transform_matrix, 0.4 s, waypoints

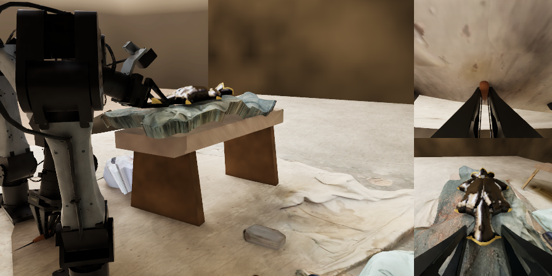R 258 -60 298, 91 -11 -41, -9 -99 7, 57. L 11 27 17, -26 -7 -96, 22 -98 1, 13. Camera -189 -745 415, 64 73 -24, 75 -66 0
right matrix: 0.415 -0.085 0.906 0.258 0.030 -0.994 -0.107 -0.060 0.909 0.072 -0.410 0.298; gripper: 0.057
left matrix: 0.941 0.218 -0.259 0.011 0.208 -0.976 -0.065 0.027 -0.267 0.008 -0.964 0.017; gripper: 0.013

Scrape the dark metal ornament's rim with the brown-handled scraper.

right matrix: 0.414 -0.068 0.908 0.257 0.037 -0.995 -0.091 -0.061 0.909 0.072 -0.410 0.306; gripper: 0.016
left matrix: 0.946 0.210 -0.246 0.010 0.201 -0.978 -0.060 0.027 -0.253 0.008 -0.968 0.048; gripper: 0.000
